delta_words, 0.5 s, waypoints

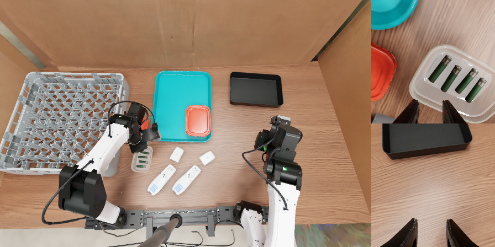R 300 711 243, 20 70 69, 97 -2 -26, 21. L -205 854 237, 1 100 -3, 37 -3 -93, 21. Camera 945, -1 93 37, 100 1 0

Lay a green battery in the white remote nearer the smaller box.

R right 0 tipaway 0 open 1 L right 6 up 14 near 40 tipaway 1 cw 25 tipleft 1 open 1
